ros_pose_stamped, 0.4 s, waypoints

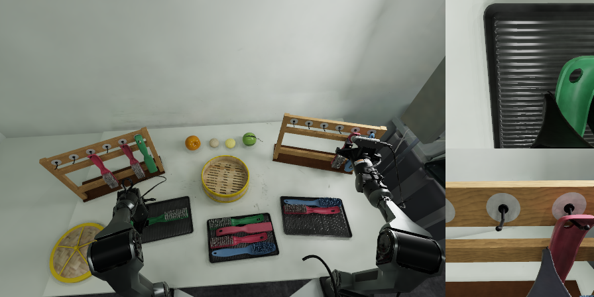R 447 -445 256, 93 -28 -25, -29 -96 1, 39. L 267 390 47, 0 7 -100, 99 12 1, 29. Camera -71 74 926, 62 -2 -79, -6 -100 -2
right_pose: {position: {x: 0.4474, y: -0.4447, z: 0.2562}, orientation: {x: 0.781, y: -0.114, z: 0.606, w: 0.094}}
right_gripper: {position: 0.0386}
left_pose: {position: {x: 0.2672, y: 0.3901, z: 0.0467}, orientation: {x: -0.661, y: -0.749, z: -0.029, w: 0.024}}
left_gripper: {position: 0.0287}

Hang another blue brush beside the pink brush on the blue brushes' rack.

right_pose: {position: {x: 0.3759, y: -0.3956, z: 0.2319}, orientation: {x: 0.831, y: -0.022, z: 0.542, w: 0.121}}
right_gripper: {position: 0.0392}
left_pose: {position: {x: 0.2707, y: 0.3928, z: 0.0877}, orientation: {x: -0.720, y: -0.679, z: -0.138, w: -0.031}}
left_gripper: {position: 0.0120}
